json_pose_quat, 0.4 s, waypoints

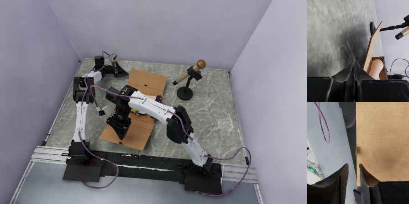R 91 116 154, -54 34 -77, 78 -14 -61, 18. L 588 184 46, 34 -93 -14, -28 -25 93, 0. Camera -173 -46 924, 53 2 -85, 8 -100 2
{"right": {"position": [0.091, 0.116, 0.154], "rotation": [0.317, -0.746, -0.574, 0.118], "gripper": 0.018}, "left": {"position": [0.588, 0.184, 0.046], "rotation": [0.614, 0.756, -0.004, 0.226], "gripper": 0.000}}

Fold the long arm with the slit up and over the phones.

{"right": {"position": [0.090, 0.115, 0.157], "rotation": [0.311, -0.750, -0.572, 0.115], "gripper": 0.019}}
